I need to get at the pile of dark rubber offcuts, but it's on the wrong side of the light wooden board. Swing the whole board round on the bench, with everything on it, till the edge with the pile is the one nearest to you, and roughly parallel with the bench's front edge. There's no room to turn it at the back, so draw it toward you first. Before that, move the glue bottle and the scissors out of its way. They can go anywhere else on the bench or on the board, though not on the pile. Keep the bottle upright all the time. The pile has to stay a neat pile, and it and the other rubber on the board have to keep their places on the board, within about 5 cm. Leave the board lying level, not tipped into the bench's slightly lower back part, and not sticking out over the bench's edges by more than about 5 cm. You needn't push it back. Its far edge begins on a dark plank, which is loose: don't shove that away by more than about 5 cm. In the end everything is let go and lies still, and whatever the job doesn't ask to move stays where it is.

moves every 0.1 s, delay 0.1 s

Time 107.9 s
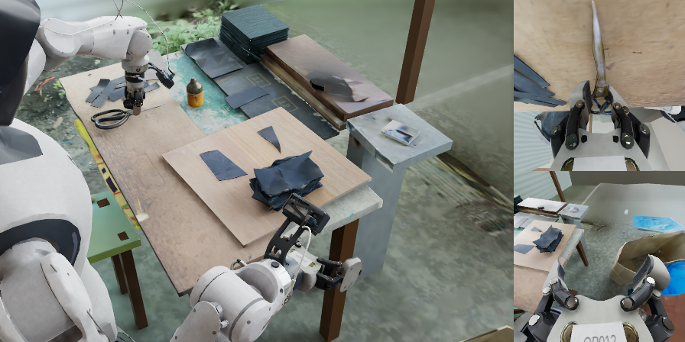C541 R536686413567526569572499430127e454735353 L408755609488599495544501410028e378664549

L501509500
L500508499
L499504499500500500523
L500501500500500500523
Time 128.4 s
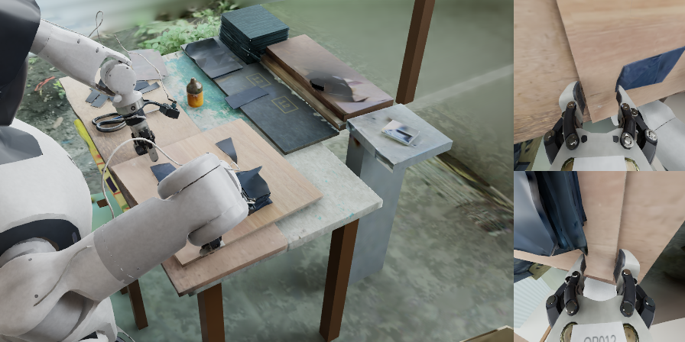C541 R470755475492596527550528418053e482643398 L429756555528594483547471417059e352647548

R473496503501501504500 L499497493498505499500
R500500500500500500500 L500500500500500500500
R500500500500500500500 L500500500500500500500
R508500502 L501499498
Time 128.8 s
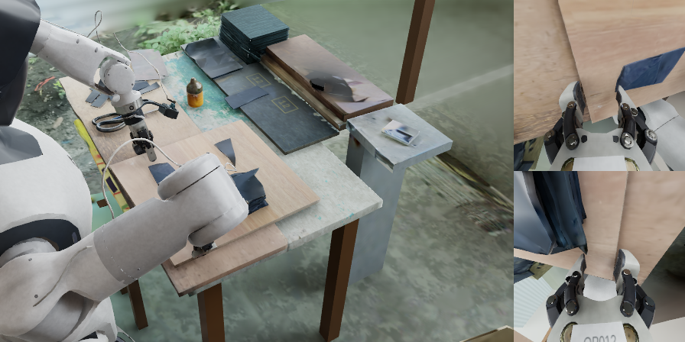C541 R467755474491596527549528417051e482643397 L428756555528594482546471416058e351647548

R505499501 L501499497
R503499501 L501499497
R500500500500500500514 L501499498
L501499498
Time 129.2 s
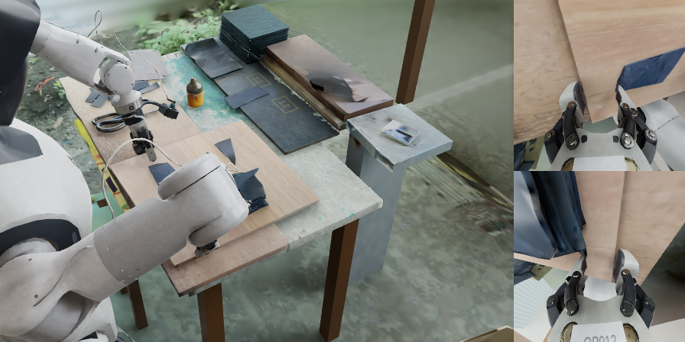C541 R469755474492596527548528417052e482643397 L428756555528594482545471416058e351647548

R500499500500500500495 L501499497
R500499500500500500488 L501499497
R500500500500500500491 L501499498
L502499498
